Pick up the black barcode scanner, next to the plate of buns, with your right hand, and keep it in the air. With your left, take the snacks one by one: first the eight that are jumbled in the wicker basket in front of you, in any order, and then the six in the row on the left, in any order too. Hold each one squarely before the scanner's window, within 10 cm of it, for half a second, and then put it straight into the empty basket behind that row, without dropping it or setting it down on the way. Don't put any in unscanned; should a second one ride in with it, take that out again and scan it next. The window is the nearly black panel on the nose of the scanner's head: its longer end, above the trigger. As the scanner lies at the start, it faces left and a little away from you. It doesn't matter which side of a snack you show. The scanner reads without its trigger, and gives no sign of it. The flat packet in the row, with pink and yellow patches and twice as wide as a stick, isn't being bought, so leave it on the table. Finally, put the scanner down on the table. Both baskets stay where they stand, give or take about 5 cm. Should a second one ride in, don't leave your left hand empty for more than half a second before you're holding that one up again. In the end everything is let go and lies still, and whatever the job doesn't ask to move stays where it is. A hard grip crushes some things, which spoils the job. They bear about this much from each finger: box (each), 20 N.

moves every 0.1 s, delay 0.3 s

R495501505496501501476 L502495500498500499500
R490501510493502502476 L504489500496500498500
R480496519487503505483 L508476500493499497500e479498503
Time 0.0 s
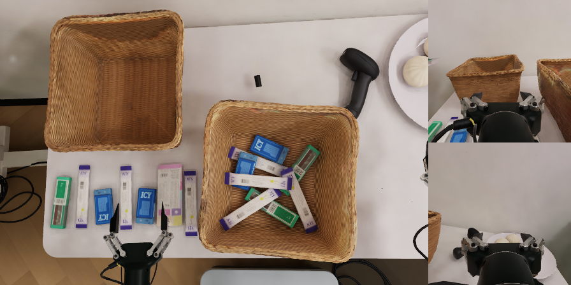C580 R596683277496515599599488505090e612655115 L441688246494526596600508504090e445652085

R474497525481505508500 L511469500489499495500e474501508
R470490529481505509500 L518462502488500495500
R471492529479505509500 L516460503488499494500
R474496529478506509500e540473585 L517462504488499493500e402498562
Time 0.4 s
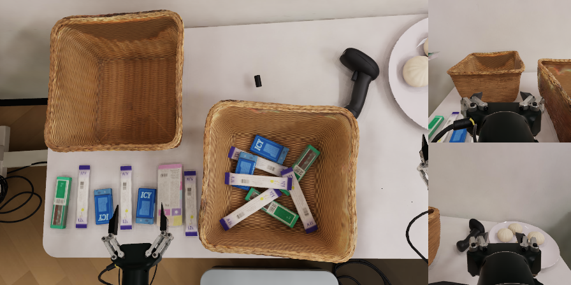C580 R592689281500534594600493502067e611658122 L443685245493537593600504506090e441652086

R479498529478505507500 L517465504487499494500e360480590
R486510525474506505500e548436599 L522477498481501496500e367471612
R488513525471506505500e527435600 L526480494476501495500e402474623
R490514528471507505500e507439595 L527483492474501496500e439483624
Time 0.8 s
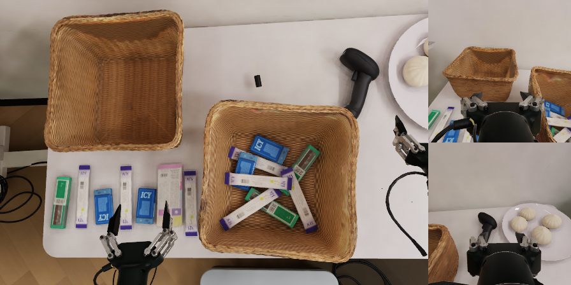C580 R580690289500562579599509494067e613657148 L448672246496552586599494509090e429656099

R491512532474507505500e491443587 L527485491473501497500e434454637
R493504530485505502500 L529486492473501497500e424410645
R494501523492503501500 L525489492473500498500e435390635
R492503509495501501500e495478522 L514493493474497499500e459394610
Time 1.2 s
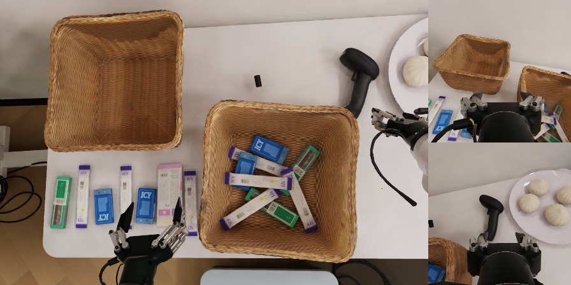C580 R572700295496588548597515481067e622638179 L458667246502567574598485511090e401650129

R499500505e503480512 L510495497476495499500e482413583
R502497503 L514495503480495497500e499439562
R504499501 L519494509485497496500
R502499501e506486503 L527501505485498495500
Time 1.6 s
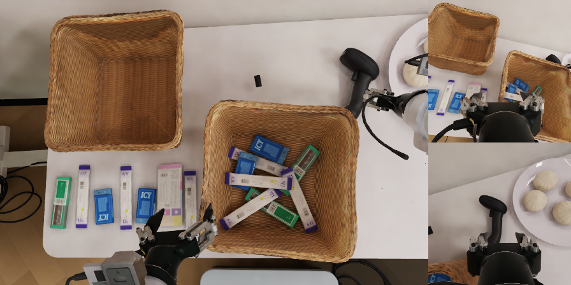C580 R569702301495593537596514476067e617627195 L472664242511586549597480514090e385626168

Re507482505 L529504503485497495500e518486534
R504498502 L531508504486498495500
L533511504487498495500
Re506484504 L533517502491498496500e522501523
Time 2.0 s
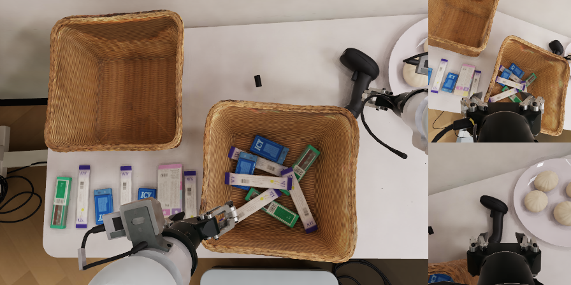C580 R569702301496593537596514476067e619623197 L482664241516595526595478524090e389612188

R500502499e506481505 L532520502495499498500e521500521
R504498501 L529522500
L529522500
L521517498
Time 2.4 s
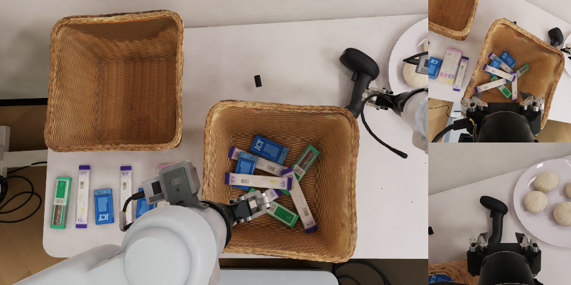C580 R569702301496593537596514476067e620619198 L496669242522597511593476529090e398612198

R499502499e504483504 L514513498
Re504484504 L506506500e503495505
R503498501 L502503499e500493503
hold
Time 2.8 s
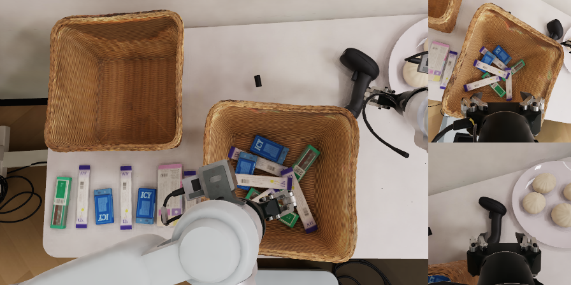C580 R569702302496593537596514476067e620617199 L506676242522597510593476529090e405614204

hold
hold
hold
hold
